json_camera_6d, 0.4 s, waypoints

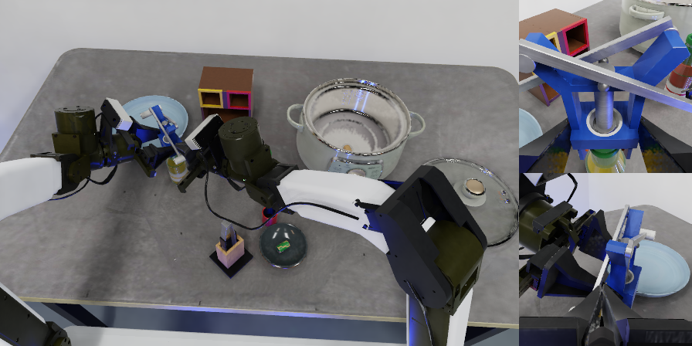R -152 -48 713, -80 -23 55, 54 -68 50, 0. L -189 -66 769, 73 -20 65, 59 67 -45, 46. Camera 726, 1 -58 -81
{"right": {"position": [-0.152, -0.048, 0.713], "rotation": [-0.257, -0.695, -0.672, 0.536, -0.681, 0.500], "gripper": 0.000}, "left": {"position": [-0.189, -0.066, 0.769], "rotation": [0.344, -0.718, -0.606, 0.591, 0.666, -0.454], "gripper": 0.046}}

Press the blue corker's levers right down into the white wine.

{"right": {"position": [-0.145, -0.041, 0.710], "rotation": [-0.271, -0.700, -0.660, 0.540, -0.678, 0.498], "gripper": 0.000}, "left": {"position": [-0.189, -0.066, 0.769], "rotation": [0.343, -0.716, -0.607, 0.591, 0.668, -0.453], "gripper": 0.000}}
